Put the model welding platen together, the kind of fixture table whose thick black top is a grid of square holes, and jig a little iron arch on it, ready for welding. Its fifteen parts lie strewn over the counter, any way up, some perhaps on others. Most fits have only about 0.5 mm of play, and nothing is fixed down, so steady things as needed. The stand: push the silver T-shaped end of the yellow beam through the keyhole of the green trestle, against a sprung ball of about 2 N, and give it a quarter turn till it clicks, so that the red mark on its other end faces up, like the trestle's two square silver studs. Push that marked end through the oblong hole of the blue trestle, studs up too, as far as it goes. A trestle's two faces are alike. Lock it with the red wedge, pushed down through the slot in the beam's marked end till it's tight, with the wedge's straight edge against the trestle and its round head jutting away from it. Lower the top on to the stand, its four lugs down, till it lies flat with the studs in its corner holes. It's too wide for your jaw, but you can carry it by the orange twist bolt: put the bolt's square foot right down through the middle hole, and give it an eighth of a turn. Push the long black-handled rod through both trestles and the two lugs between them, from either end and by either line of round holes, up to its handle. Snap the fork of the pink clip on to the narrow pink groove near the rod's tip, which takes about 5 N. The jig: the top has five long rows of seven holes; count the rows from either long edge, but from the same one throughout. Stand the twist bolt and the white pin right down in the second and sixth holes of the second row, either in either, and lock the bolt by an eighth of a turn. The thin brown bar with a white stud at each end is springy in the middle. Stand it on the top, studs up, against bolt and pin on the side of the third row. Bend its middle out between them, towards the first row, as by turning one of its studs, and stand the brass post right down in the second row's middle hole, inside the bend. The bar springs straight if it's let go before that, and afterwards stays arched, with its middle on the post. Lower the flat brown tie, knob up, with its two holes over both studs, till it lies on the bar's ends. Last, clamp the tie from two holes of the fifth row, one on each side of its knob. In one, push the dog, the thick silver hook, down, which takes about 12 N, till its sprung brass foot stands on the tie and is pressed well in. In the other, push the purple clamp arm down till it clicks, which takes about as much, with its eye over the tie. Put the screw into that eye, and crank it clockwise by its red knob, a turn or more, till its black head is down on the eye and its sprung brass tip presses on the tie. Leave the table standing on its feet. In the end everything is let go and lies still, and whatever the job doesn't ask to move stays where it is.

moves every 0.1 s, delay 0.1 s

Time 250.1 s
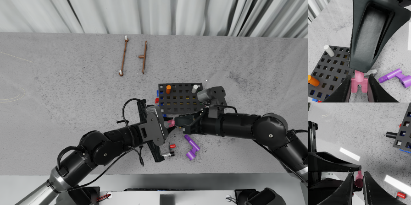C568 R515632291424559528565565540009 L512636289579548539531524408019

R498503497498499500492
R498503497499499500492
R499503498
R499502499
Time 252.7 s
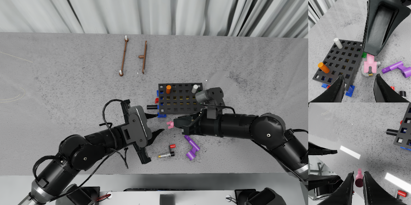C568 R515633291426561527567563539010 L498632289576548544538523410040

R516493512503507488492 L463520499492491498511
R518491514503509487492 L462520497491490496510
R518492515503509488492 L465520496492490495505
R522493521503512487492 L465519494493489492510
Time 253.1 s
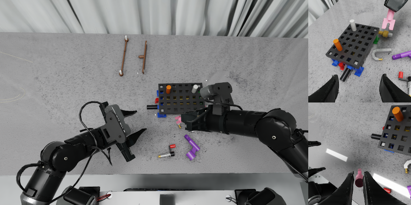C568 R521629294437569535577553535010 L484637291570548552551517416050

R525495525504515486492 L465518493494487490510
R519498521504512489492 L477514492494492491506
R519509524503512488492 L484511492496493490509
R520519528502512486492 L487509491498494488508
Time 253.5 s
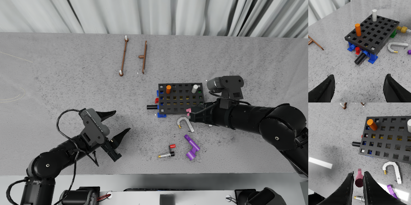C568 R528628299450575543587543526010 L472640292564544563565512425064

R516518524502510488492 L492508492498496490500
R517522524502509487492 L500506492497500491500
R518528523502509486492 L506505492497502492500
R519533524502509485492 L507505492496502492500
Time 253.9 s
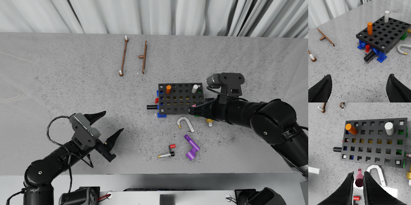C568 R533635304464581545593532516010 L467640292560539570572511432068

R522536525503509483492 L508505493496503492500
R523535526504508483492 L510505493496505493500
R522531525504507484492 L512505493496506493500
R520527523505505485492 L512505492495506494500
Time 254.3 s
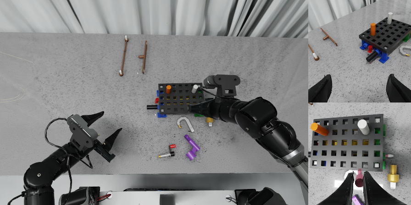C568 R540648309481587546598517508010 L466640292559538572574511433068

R518523520505504486492 L512505492495506494500
R516519518505503487492 L512505492495505493500
R514515516505502489492 L510504493496504494500
R511509513505501491492 L507502496497503496500
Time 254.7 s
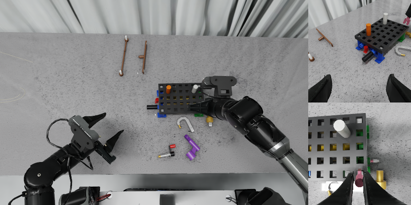C568 R544655312492588546600508503010 L468641290563537569572507431068

R509508511505500492492 L504500498498502498500
R508507511505500493492 L502500499
R508508511505500493492
R508510510504500493492
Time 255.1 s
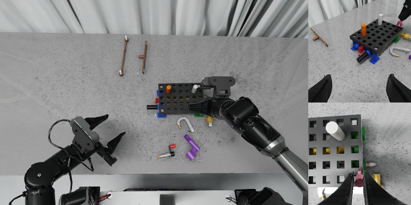C568 R544656313493587548600506503010 L469641289564537567571505430068

R509512509503499492492
R509514508502499492492
R509516507501499492492
R509515506501499492492
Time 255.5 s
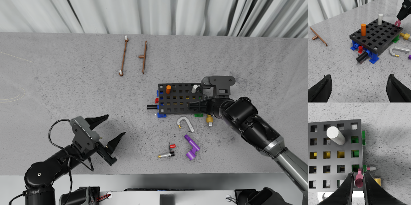C568 R544656314493586550600506503010 L469641289564537567571505430068

R510515505500500492492
R510515504500500492492
R510515504500500492492
R510515504500500492492
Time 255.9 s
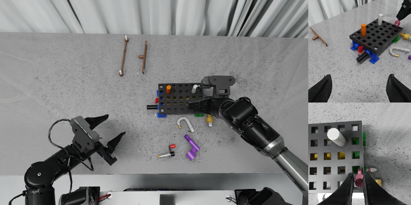C568 R544656315493586551600507503010 L469641289564537567571505430068

R510515504500500492492
R510515504500499492492
R510515503500499492492
R510516503499499492492
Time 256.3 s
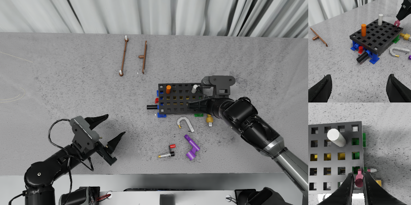C568 R544656315493586551600507503010 L469641289564537567571505430068

R508510502500500494492
R505504502500500496492
R505500501500500496492
R504495501501500497492
R508495501501499494492
R511494502502498492492
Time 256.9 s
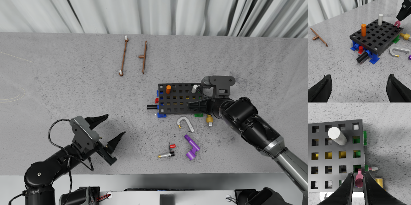C568 R543656314492587549600508502010 L469641289564537567571505430068

R512497504503498490492
R513500506503498490492
R511504508504499491492
R510506508504499492492
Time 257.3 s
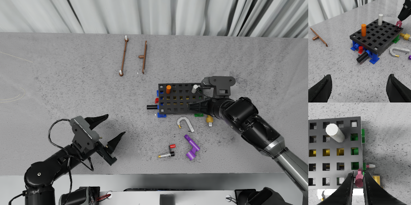C568 R544656313494587549600505503010 L469641289564537567571505430068

R509508508504499492492
R509511508503499493492
R509514508502499493492
R509515507502499493492
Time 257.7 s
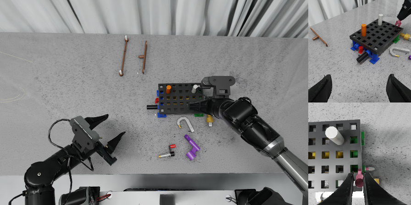C568 R544656315494586551600505504010 L469641289564537567571505430068

R509516506501499493492
R510518505501500492492
R511517504500500492492
R511517503499500492492
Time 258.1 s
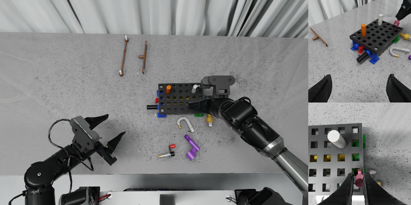C568 R544656316493585553600506504010 L469641289564537567571505430068

R511517502499500492492
R511518502499500491492
R511518502499500491492
R511517502498500492492
R511517502498499491492
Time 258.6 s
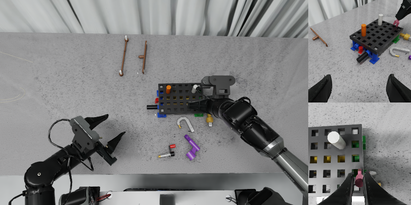C568 R544656316493584553600506504010 L469641289564537567571505430068

R511517502499499491492
R511512500499499491492
R511506499499500491492
R512500498499500491492
R512495497499500491492
R511492498499499492492
R509488500501499493492
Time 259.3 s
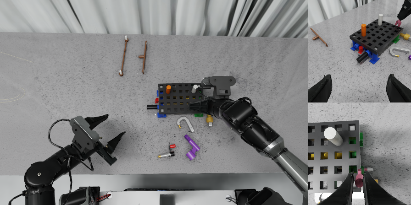C568 R545656314496587550600503503010 L469641289564537567571505430068

R507489503503499494492
R507491505504499495492
R506493506504499495492
R506493506505499495492
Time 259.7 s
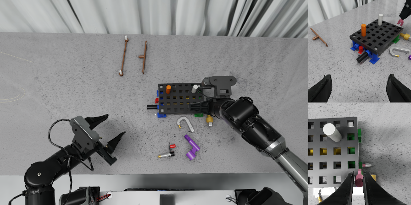C568 R545655313496587548600503503010 L469641289564537567571505430068

R506493506505499495492
R506494506504499495492
R506494506504500496492
R505495505503500497492
R504497503
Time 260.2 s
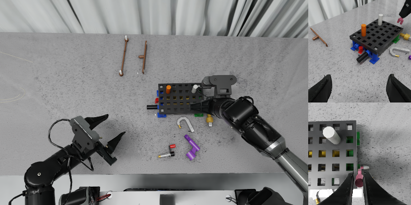C568 R546654314499586551600499504010 L469641289564537567571505430068

R502499501
hold
hold
hold
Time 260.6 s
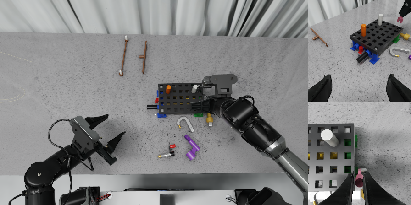C568 R547654314499586551600498504010 L469641289564537567571505430068

hold
R502504501499499503492
R503508503498499507492
R504512504497498509492
R502514505497498510492
R499510504498498507492
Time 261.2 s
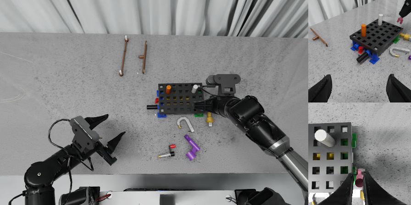C568 R549656315494587549600505504010 L469641289564537567571505430068

R497509503499498505492
R496509503500499504492
R497510503500499504492
R496510503500499504492
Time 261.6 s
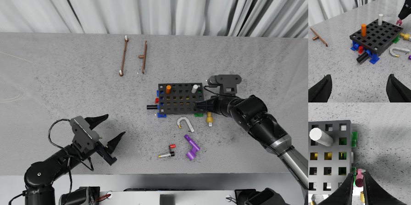C568 R549659316491587548600508505010 L469641289564537567571505430068

R496511503500499503492
R496509503
R496508503
R496508503
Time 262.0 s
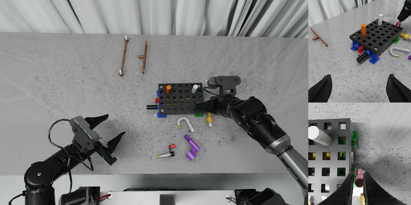C568 R549660316490587549599508506010 L469641289564537567571505430068

R496507503
R496507502
R497506502
R497506502
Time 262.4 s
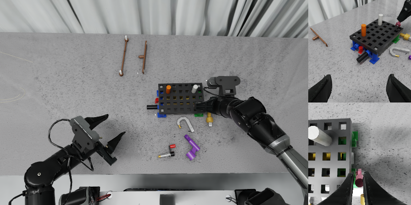C568 R549660316489587549599509506010 L469641289564537567571505430068

R497506502
R497505502
R497505502
R498503501
hold
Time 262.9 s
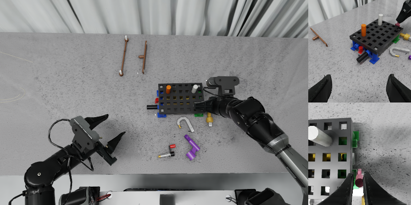C568 R548662316488587548599510506010 L469641289564537567571505430068

hold
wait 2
R500502501
R500505501
R499506501
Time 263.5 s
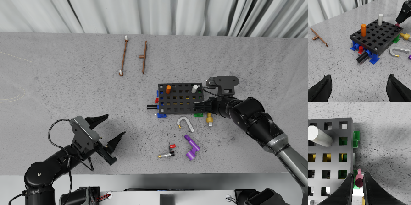C568 R548662317488587548599510506010 L469641289564537567571505430068

R499506501
R499504501
R499503501
hold
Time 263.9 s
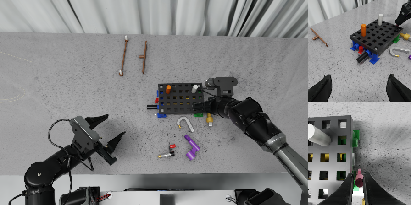C568 R548664317488587548599510506010 L469641289564537567571505430068

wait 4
R500509499499501500492
R500516498497501499492
R501522495495501498492
R502527492492501496492
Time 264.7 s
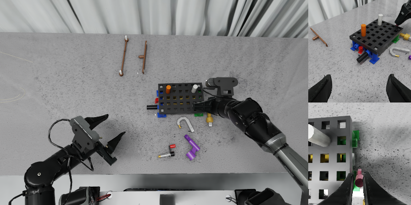C568 R548664317488586549599511505010 L469641289564537567571505430068

R503527491492500496492
R503526491492500496492
R503526491492500496492
R503526491492500496492
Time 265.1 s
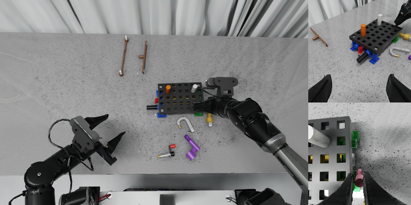C568 R548664317488586550599511505010 L469641289564537567571505430068

R503526491492500496492
R501515495496499497492
R499504500500499499492
R500506500
R500507499
R500507499
R500507499
R500507499
R500507499
R500507499
R500507499
R500504499
R500501499
R501499499499498499492
R501496498
R501494498
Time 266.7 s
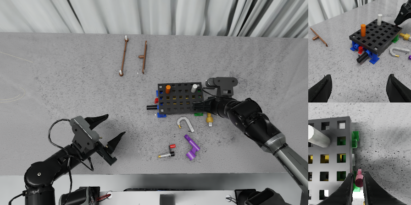C568 R548664317487586550599511506010 L469641289564537567571505430068

R501493499
R501493499
R501494499
R501495499
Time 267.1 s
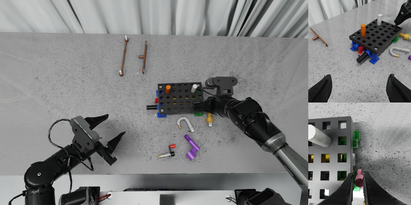C568 R548664317487586549599511507010 L469641289564537567571505430068

R501495499
R501495499
R501495499
R501497499
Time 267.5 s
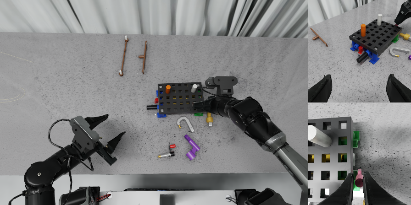C568 R548663317488586549599510507010 L469641289564537567571505430068

R501498499
R500498499
R500498500
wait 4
R500500500
R499501501
R499502501
R499504501
R498505501
R498506502
R498506502
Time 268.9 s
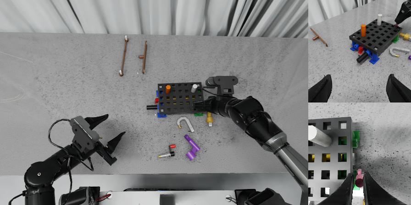C568 R548663317488586549599510507010 L469641289564537567571505430068

R499506501
R499507500
R499507500
R499506500
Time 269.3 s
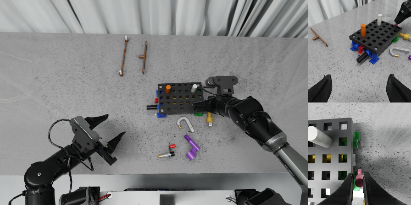C568 R548663317487586549599511507010 L469641289564537567571505430068

R499504501
R499502500
hold
hold
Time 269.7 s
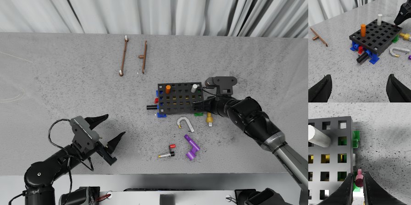C568 R547664318487586549599511507010 L469641289564537567571505430068

hold
hold
R501501500
hold
R501501501
R501502501
R501503501
R500503501
R501502501
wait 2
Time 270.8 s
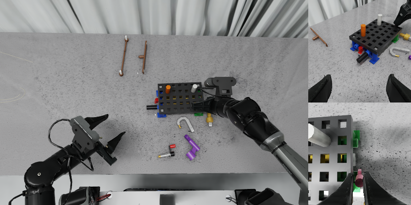C568 R547665318487586549599511507010 L469641289564537567571505430068

hold
R501508498498500500492
R501516496496500500492
R502520494494500499492
R503524492492500498492
R503521491492501498492
R503520492493501498492
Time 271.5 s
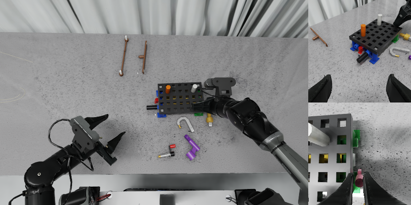C568 R547666318487586549599511508010 L469641289564537567571505430068

R503520492493501498492
R503520492493501498492
R503520491493501498492
R502509496497501499492
R500499501501501501492
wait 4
R500499500 L504501500494501499500
R500498500 L507502501487502498500
